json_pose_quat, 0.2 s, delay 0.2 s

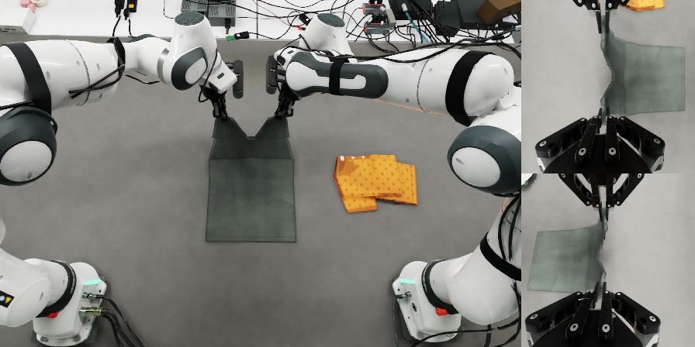R 522 -84 159, -12 27 -95, 99 0 -13, 11. L 521 96 147, -13 -15 -98, -99 -2 13, 12. Camera -49 4 1023, 39 -3 -92, -1 -100 3
{"right": {"position": [0.522, -0.084, 0.159], "rotation": [0.142, -0.707, -0.691, -0.053], "gripper": 0.011}, "left": {"position": [0.521, 0.096, 0.147], "rotation": [0.099, 0.713, -0.694, 0.009], "gripper": 0.012}}

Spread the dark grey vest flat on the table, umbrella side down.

{"right": {"position": [0.577, -0.082, 0.104], "rotation": [0.124, -0.702, -0.697, -0.075], "gripper": 0.000}, "left": {"position": [0.578, 0.094, 0.101], "rotation": [0.087, 0.705, -0.703, 0.037], "gripper": 0.000}}
